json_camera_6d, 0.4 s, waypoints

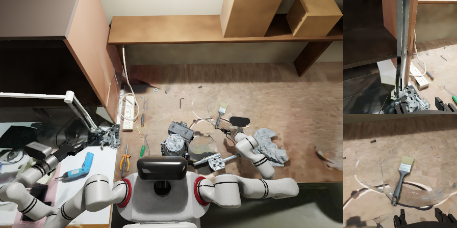R 340 93 1198, 3 -12 99, 100 9 -2, 63. L -458 142 985, 29 -39 87, 94 31 -18, 63. Camera 1204, -1 -46 -89
{"right": {"position": [0.340, 0.093, 1.198], "rotation": [0.084, -0.989, -0.124, 0.996, 0.087, -0.022], "gripper": 0.063}, "left": {"position": [-0.458, 0.142, 0.985], "rotation": [0.197, -0.868, -0.456, 0.935, 0.306, -0.178], "gripper": 0.063}}

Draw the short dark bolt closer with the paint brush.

{"right": {"position": [0.322, 0.071, 1.198], "rotation": [0.067, -0.978, -0.199, 0.996, 0.076, -0.041], "gripper": 0.063}, "left": {"position": [-0.458, 0.142, 0.985], "rotation": [0.197, -0.868, -0.456, 0.935, 0.306, -0.178], "gripper": 0.063}}
